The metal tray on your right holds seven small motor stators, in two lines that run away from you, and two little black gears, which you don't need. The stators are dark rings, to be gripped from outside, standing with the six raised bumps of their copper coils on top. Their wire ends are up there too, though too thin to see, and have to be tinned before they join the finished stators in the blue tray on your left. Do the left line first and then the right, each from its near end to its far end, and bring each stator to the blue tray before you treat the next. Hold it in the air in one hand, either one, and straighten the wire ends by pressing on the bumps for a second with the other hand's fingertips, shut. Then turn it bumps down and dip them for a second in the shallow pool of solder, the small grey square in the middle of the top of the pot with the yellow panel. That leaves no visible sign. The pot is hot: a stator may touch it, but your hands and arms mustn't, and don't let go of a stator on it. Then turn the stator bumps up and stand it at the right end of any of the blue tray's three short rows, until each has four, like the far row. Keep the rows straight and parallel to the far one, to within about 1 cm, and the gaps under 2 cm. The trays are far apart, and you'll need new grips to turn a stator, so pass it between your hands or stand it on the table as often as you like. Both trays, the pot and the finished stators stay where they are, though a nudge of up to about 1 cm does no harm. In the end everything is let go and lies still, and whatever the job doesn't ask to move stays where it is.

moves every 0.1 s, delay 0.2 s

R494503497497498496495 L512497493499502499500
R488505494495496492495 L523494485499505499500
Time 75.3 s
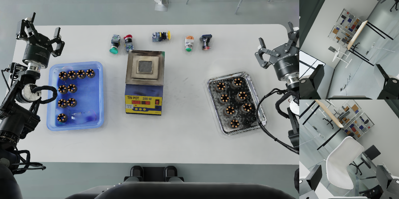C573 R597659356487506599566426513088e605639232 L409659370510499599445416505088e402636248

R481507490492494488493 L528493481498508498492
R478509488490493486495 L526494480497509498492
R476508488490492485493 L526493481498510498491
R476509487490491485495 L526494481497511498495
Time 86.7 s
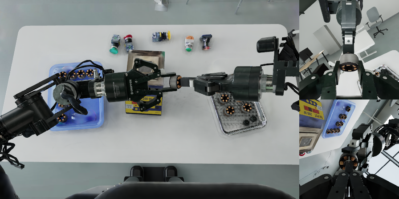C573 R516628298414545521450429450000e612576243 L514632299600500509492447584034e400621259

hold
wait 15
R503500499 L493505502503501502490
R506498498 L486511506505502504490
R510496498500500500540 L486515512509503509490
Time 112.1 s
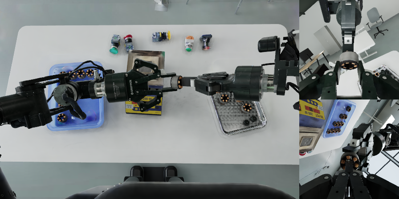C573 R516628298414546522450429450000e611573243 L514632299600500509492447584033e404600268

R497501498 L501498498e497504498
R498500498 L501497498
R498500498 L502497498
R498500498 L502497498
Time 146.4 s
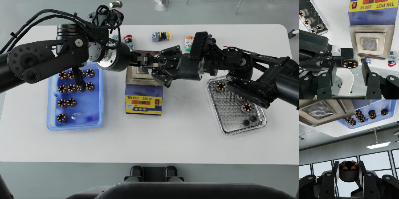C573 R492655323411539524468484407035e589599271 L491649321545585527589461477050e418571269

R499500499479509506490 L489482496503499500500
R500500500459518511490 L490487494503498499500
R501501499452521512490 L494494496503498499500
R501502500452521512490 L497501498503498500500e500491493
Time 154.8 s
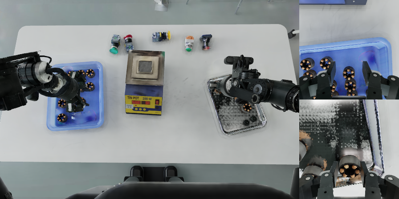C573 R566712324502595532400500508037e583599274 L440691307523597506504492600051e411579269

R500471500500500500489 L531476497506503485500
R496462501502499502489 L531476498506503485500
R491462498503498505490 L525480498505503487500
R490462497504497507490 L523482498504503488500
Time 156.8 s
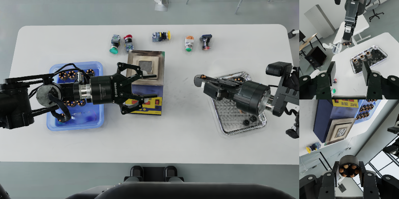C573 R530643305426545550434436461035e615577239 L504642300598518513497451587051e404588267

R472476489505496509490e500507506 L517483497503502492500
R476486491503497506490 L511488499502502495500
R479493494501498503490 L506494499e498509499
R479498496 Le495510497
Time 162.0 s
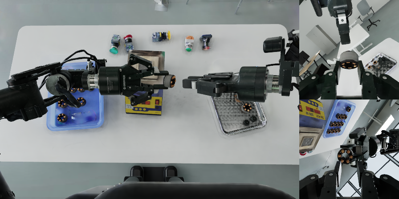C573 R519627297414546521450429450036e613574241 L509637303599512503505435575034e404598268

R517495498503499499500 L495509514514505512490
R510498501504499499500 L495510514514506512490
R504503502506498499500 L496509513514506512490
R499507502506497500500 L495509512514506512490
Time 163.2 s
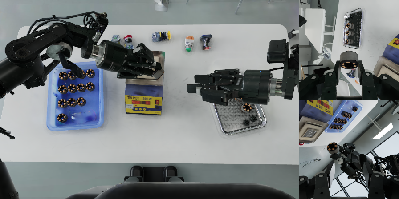C573 R522631298413543523454443432051e614578240 L501651316579562500561422518034e413591273

R494510502505497499500 L496507513514506511490
R494510502505497499500 L496507514514506511490
R494510502506497499500 L496509513514505512490
R494511501506497499500 L497509513514505511490
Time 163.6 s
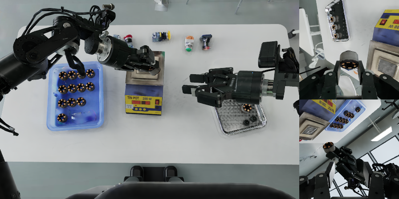C573 R519634299413543523456450425051e613579243 L499655321568573506574433496034e416588274

R494511502505498499500e499510507 L497509511514506511490
R494511502505498499500e499511507 L496509512514506511490
R494510502506497499500 L497508511514507512490
R494511502506497499500 L497508511513506512490
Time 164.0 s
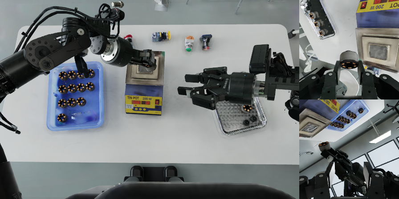C573 R517638300412542524458457420051e612581246 L496659326555582517583449476034e419586275

R494510503506498499500 L497508511514506511490
R494511502505498499500 L496509512514506511490
R494510502505497499500 L496510511513506511490
R495511502505497499500 L497512512514506512490
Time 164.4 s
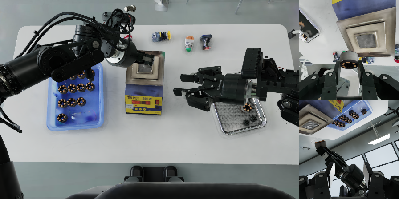C573 R514641301412540524461466415051e611584249 L494663331542586530587471460034e423585276

R495511502506497499500 L497515511514507512490
R496509502504498499500 L500521506509505507490
R497507501503499499500 L501524502504501502490
R498505501 L500523500501500501490
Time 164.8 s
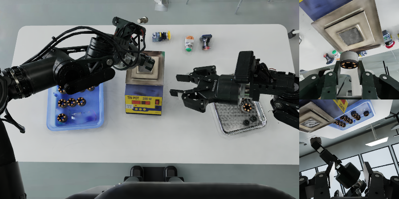C573 R512645302411539524464473411051e609586252 L492668336532585543585495448034e426586277

R498504500501499499500 L500518502
R498504500 L501514503502500500490
R499503501501499500500 L501511502
R500503501 L501509501
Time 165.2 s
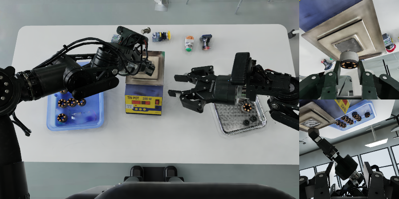C573 R511646302411540524465476409051e609587253 L491676336530584545584498446034e428590278

R500503500501500499500 L501507502e505502501
R499502499 L501506502e505501501
L502505502
Re502504499 L502504502
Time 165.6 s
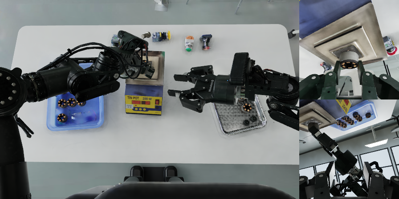C573 R511647303411540524465477409051e608587254 L491680336530584545584499446034e429592278

Re502505499 L501504502
L501502502
L501502502
L501501502
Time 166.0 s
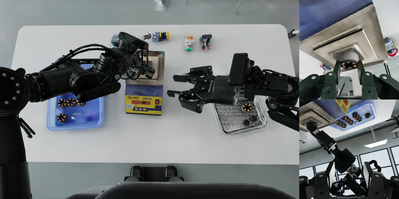C573 R510647302411540524466477409051e609588254 L491682336530584545584499446034e430592278

L501501502
hold
hold
hold
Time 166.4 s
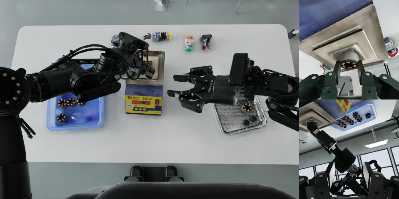C573 R510647302411540524465478409051e609588254 L491682336530584545584499446034e430592278

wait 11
R499501506 L501486499500498499490
R498501511501499500500 L501471498498497498490
R497501510 L503469500499498497490
R496502513502499500500 L502471496496495493490
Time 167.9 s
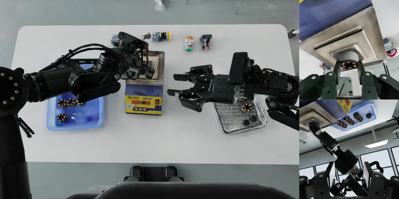C573 R510647304412540524465478409051e608589254 L491679335529585544585498447034e429591278

R494502518 L503472487491491490490
R493502521502499500500 L502468488490489489490
R493502522503498500500 L502468488490490489490
R494502520 L502469489490490489490
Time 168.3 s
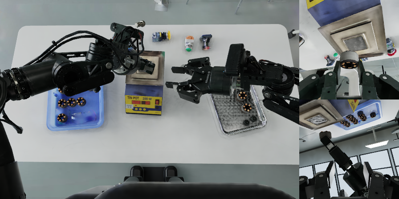C573 R509648310411540524466480408051e605590258 L492668331534586538588485456034e425584276

R494502518502499500500 L502470488490490489490e489481490
R482507513 L501475491492492491490e493481491
R471512510 L500479495495494494490
R465514507 L501489498498497496490
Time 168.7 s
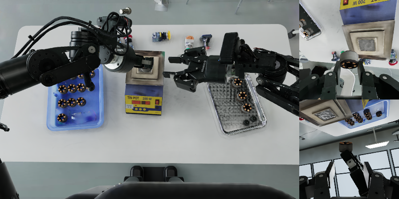C573 R506649318411539524467484407051e600593263 L493657325542586529590465472034e420578273

R466513507e477519515 L501496500
R475509504e484515509 L501498501e503494499
R485507502 L501499501e505492499
R493503501 L501498502
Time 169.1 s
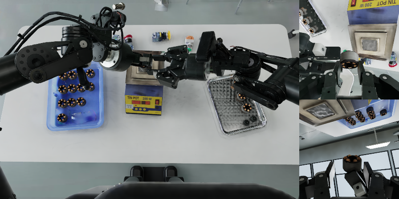C573 R494654322411539524468484407051e592598269 L493653323545585528589461476034e419575271

R497501500 L502498501
R499500500500500500471
R499500500500500500471
R499500500500500500482
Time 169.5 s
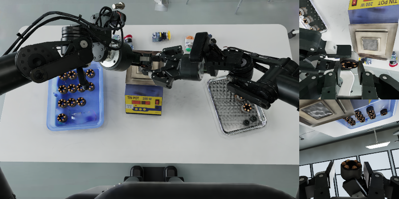C573 R492655322411539524468483407046e590600270 L493653323545585528589461476034e419574271

R500500501500500500489
R500500501500500500489 L496491496499500500519
R500500501500500500489 L491481493500500500519
R501501502 L487472492501500500513
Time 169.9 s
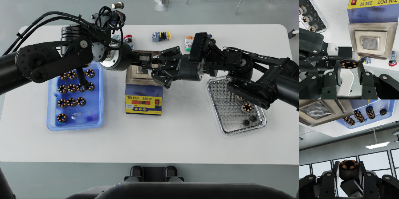C573 R491655322411539523468483407034e590600270 L493653323545585528589461477036e419573270

L483468492e488477481
L487474495e493479483
R499500499479509506490 L490481496502499500500
R500500499458518511490 L492487493503499500500
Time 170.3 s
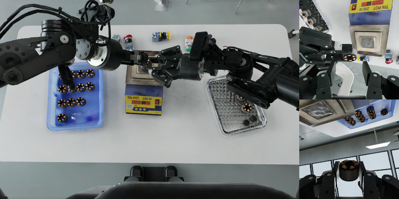C573 R492655323411539524468484407034e590600270 L488643320545585528589460477051e415567265

R500500499453521512490 L494494495504498499500
R501500500453521512490 L498501497503498499500
R500500499452520513490 L499505497503498500500e501495496
R501501500452521512490 L500506498503498500500e502494496
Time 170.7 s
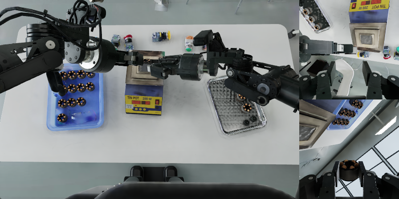C573 R492655322411539524455432442034e591603269 L486639317545583532589460476051e412563261

R501501500452521512490e504515495 L501504498503499500500
R500500498452520512490e504514495 L501504497503499499500
R500501499452520513490 L501507498503499499500
R500501500453521512490 L502510499503499500500
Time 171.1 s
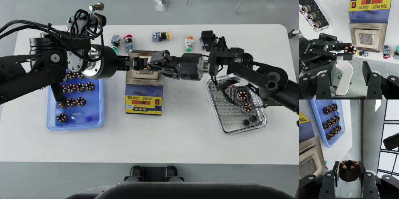C573 R492655322411539524464408518034e592608268 L486641316545581536589461477051e412562260

R501502500453521512490 L507519505
R500500498452520512490 L513527511
R501501499473512507490 L514531514
R499500500494503502490 L515531514
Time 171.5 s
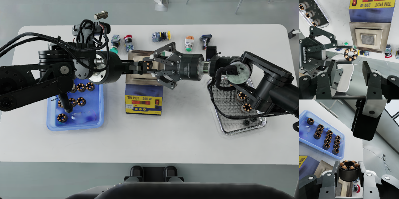C573 R492656322411539524497442581034e593611267 L489646317546580539589461476051e414564263

L511524510
L507517507
L503508504
L500503502
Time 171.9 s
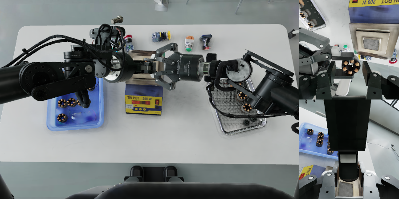C573 R492656322411539524504454589034e593612266 L494656322546580539589461476051e420570269

L499500502500499500471
L499500502500499500471
Re499494502 L499500502500500500482
Re499494502 L501499501500500499489
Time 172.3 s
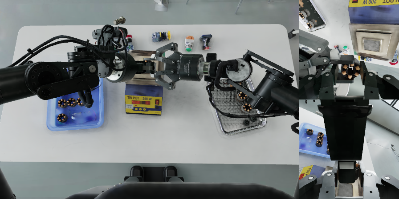C573 R492656322411539524504454589034e593612266 L494657322545580539589461477038e422571270

R514494496501499499516 L493493496499497499489
R528490492501498499516 L485488491498494499489
R536490494501500498512 L478487492498493501490
R535500496502498494500 L481499494496491501490
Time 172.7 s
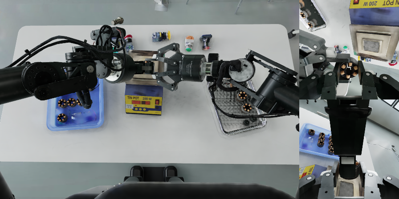C573 R495655321411539523503454589042e595610266 L493656321545580539589460480034e420570269

R535509495504494491500 L482509497495488501490
R535513497504494490500 L482515496495488501490
R535515497504494490500 L483515495494488500490
R535516496505494490500e505481497 L482516495493488500490
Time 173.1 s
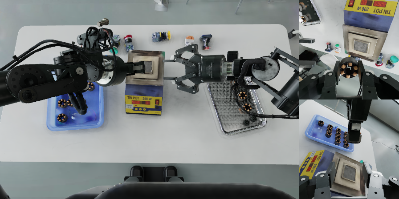C573 R508655317413546519493451587049e602605261 L486655319539582541591459495034e417568267

R534516497505494490500e504480498 L482515496494488501490e503498500
R533513498506492488500 L480518496493485501490e505498501
R533514497506491486500 L479519495493484501490
R534515497507491486500 L477521494492483501490
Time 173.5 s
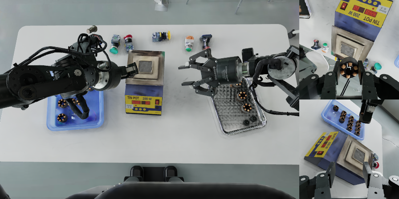C573 R521662315419558513476447581049e604599260 L480661318532586540590459515034e416569267

R534515497507490486500e498481501 L476522493491482501490
R534515496506490486500e497479502 L476522494491482501490
R533513498507490486500 L475522495491482500490e504503504
R532513497507490486500 L476522495491482500490e505502504
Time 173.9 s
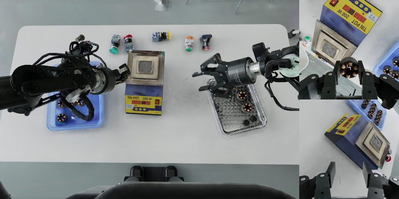C573 R535669312431572508453448571049e604595259 L471669316522590537583462542034e417571268

R533514496507490486500 L476519497492482501490
R532513495507490486500e499483498 L477520495492482501490
R532514494507490486500e498482499 L476522494491482501490
R532512495507490486500 L476522494491482500490
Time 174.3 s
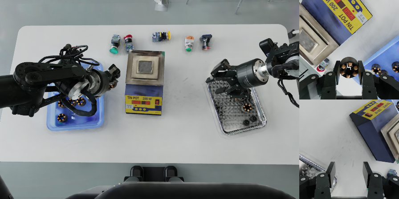C573 R548676311448585506432454557049e604590259 L462677314513594531568469566034e417573270

R532513495506490487500 L476521494491481500490
R532514495506490487500 L476521494491481500490e504508505
R532514493506490486500 L477521495492482500490e505507505
R531514492506491486500e501490497 L477520496492483501490
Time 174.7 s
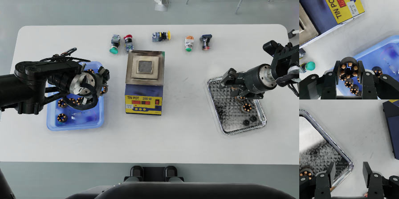C573 R562682309466594509415465540049e605586258 L453685312506597521547478585034e416578271

R531514493506491487500e500491497 L478520495491482501490
R531517494505491488500 L479523494492484501490
R530521493504493490500 L483525495494487500490
R528522491503494492500 L485524495494488500490
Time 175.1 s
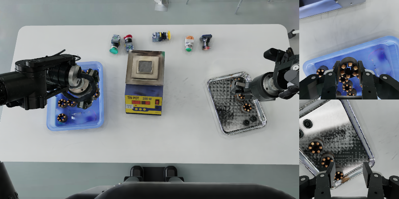C573 R575688307484598515405481523049e605585256 L444693311502599511524488596034e417583273

R516513492501497496500 L491514497496493500490e507507504
R511513494500499496500 L494514498497495500490e509507505
R510516496501498495500 L494516500498496500490
R510518494500497496500 L494518498497496500490
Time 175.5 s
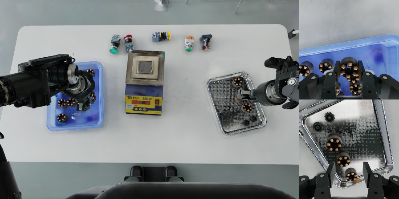C573 R583695306493598519402490515049e607587256 L440701310501600505510495599034e418589275

R509515495500498497500 L494516497497496500490
R508512496500499497500 L496512497498496500490
R507509496500499498500 L497510497498497500490
R506508496500499498500 L498508499e507505503
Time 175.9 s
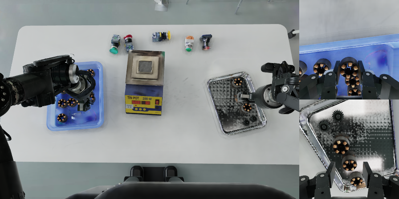C573 R586700306498598521401496511049e606589257 L438707310500600503504497600034e420593276

R506508496 L498508499498498500490e508504503
R506508496499499498500 L497507500
R507508496500499497500 L497507498499498500490
R505506496 L498505497
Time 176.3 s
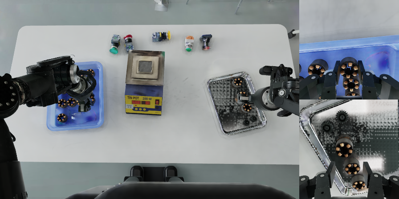C573 R588703306500598522400498509049e606591258 L437710310500600501501499600034e422596277

R503503495 L498503498
R503501496
R503501497
R503501497
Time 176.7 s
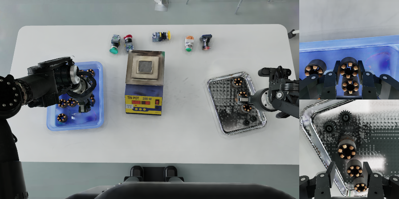C573 R588704306502597523400500508049e605592258 L436711310500600501500499600034e422597277

R503501497
R501500498
hold
hold
hold
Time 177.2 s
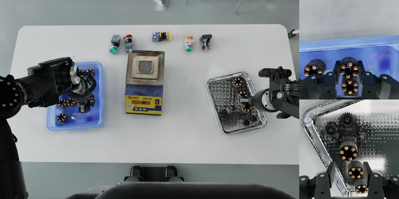C573 R589705305502597522400500508049e605592258 L436712309500600501499499600034e422597277

R501508495 L500499500499500500514
R501515490 L500499500500500500511
R501519489 L501491501500500500508
R499518493 L500482500
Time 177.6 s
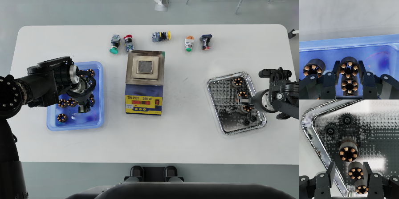C573 R589706304502597523400500508049e605592258 L436712309500600500499500600040e422597277

R500512498 L503471501501500498500
R500508499 L507466500502501496500
R500505500 L506473502502501496500
R500503499 L515477502504502492507e494478494
